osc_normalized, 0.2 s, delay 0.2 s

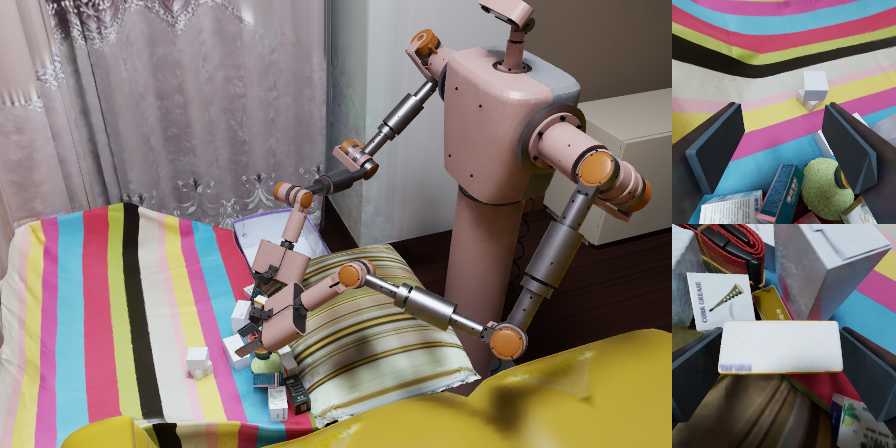R 637 4 56, 51 40 -76, 62 -79 1, 68. L 730 212 156, 75 -24 -61, -30 -95 0, 53. Camera 863 1184 1122, -28 -78 -56, -94 33 0

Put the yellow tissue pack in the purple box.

[0.000, 0.000, 0.000, 0.000, 0.000, 0.000, -0.38, 0.000, 0.000, 0.000, 0.000, 0.000, 0.000, -0.39]
